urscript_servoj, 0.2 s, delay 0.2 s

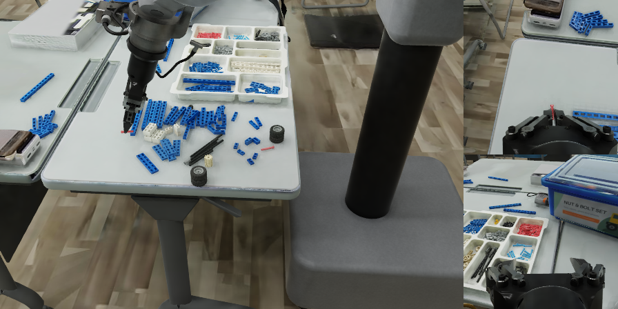R joints -125 68 70 136 31 -27 -25, 290 -334 122, 78 19 -60, 23 -97 -1, 88. L joints 146 47 -89 -89 -146 21 -48, 581 249 49, 34 6 -94, 15 -99 -1, 3. Camera 326 934 568, 5 -77 -64, -100 -7 0
servoj([-2.1818, 1.1829, 1.2197, 2.3652, 0.5335, -0.4705, -0.4329]) # right
rq_move(0) # right
servoj([2.5499, 0.8169, -1.5555, -1.5488, -2.5569, 0.3588, -0.8368]) # left
rq_move(246) # left

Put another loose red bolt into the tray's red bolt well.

servoj([2.5398, 0.8157, -1.5605, -1.5611, -2.5627, 0.3592, -0.8442]) # left
rq_move(255) # left
